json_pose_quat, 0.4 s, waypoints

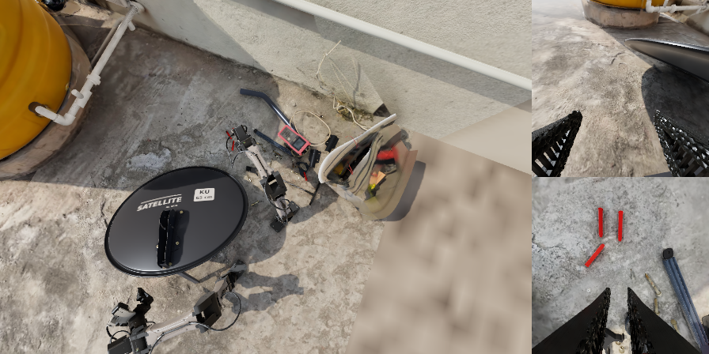R 466 -375 100, 36 -13 -92, -27 -96 3, 25. L 278 497 297, 83 -4 -55, -2 -100 4, 94. Camera 95 -166 1301, 12 -12 -99, -74 -68 0
{"right": {"position": [0.466, -0.375, 0.100], "rotation": [0.039, 0.972, -0.132, 0.191], "gripper": 0.025}, "left": {"position": [0.278, 0.497, 0.297], "rotation": [0.022, 0.881, 0.003, 0.472], "gripper": 0.094}}

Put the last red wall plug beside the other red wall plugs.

{"right": {"position": [0.319, -0.360, 0.134], "rotation": [0.102, 0.962, -0.163, 0.194], "gripper": 0.026}, "left": {"rotation": [0.022, 0.881, 0.003, 0.473]}}
